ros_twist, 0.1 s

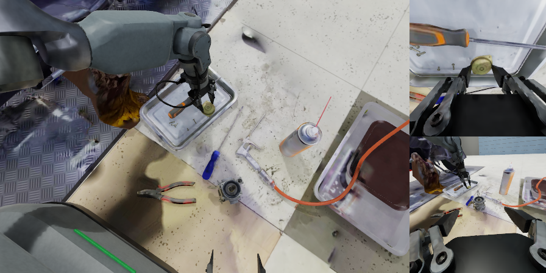R 172 -247 179, 82 39 -42, 43 -90 0, 101. L 517 23 19, -6 -25 -97, 97 -26 0, 46. Camera 220 -132 750, 26 14 -96, 50 -87 1

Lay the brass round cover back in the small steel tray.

right_twist: {linear: {x: 0.000, y: 0.000, z: 0.000}, angular: {x: 0.00, y: 0.00, z: 0.00}}
right_gripper: {position: 0.101}
left_twist: {linear: {x: 0.002, y: 0.005, z: 0.000}, angular: {x: 0.04, y: 0.01, z: 0.00}}
left_gripper: {position: 0.060}
